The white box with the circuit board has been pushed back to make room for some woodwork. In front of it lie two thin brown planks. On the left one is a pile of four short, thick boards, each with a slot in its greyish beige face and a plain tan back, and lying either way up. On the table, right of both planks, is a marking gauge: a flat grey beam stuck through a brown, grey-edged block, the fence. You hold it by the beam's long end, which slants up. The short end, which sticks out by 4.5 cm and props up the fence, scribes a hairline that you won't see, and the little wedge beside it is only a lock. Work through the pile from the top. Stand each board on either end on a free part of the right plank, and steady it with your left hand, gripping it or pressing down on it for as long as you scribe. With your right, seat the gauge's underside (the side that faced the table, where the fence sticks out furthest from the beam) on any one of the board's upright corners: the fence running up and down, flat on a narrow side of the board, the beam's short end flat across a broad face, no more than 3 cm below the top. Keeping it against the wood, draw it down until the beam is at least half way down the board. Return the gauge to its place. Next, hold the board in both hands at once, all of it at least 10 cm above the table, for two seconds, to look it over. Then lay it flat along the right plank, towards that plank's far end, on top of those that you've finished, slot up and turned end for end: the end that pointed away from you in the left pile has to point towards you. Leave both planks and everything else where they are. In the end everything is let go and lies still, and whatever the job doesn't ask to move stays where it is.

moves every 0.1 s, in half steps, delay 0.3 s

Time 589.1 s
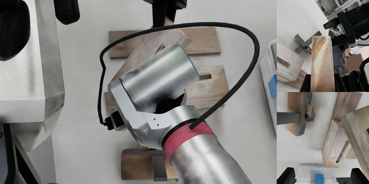C568 R509692319519596523458487590085e516612246 L506687358497534406451418472028e461623430

R494482550509450483500 L514520511497462534490e473506511
R496494540507462487500 L509514508497474524490e480506508
R499500535506470489500 L505508505497482514490
R500518531503482494500e505528515 L502502500498492508490
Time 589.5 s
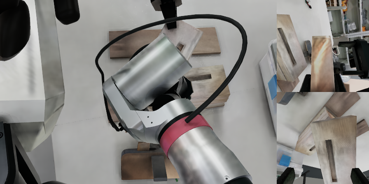C568 R507688331519590539420491559085e517613248 L511692361521534408489408463028e456624433

R505532527501492496500e506538520
R502532521
R504524513
R501514506
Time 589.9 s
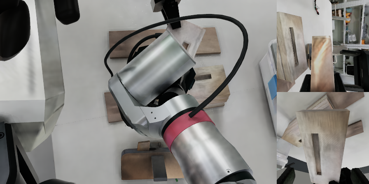C568 R508690338517587546410495543085e517615251 L512694362528536411502407463028e453624434

R497504504
hold
hold
hold
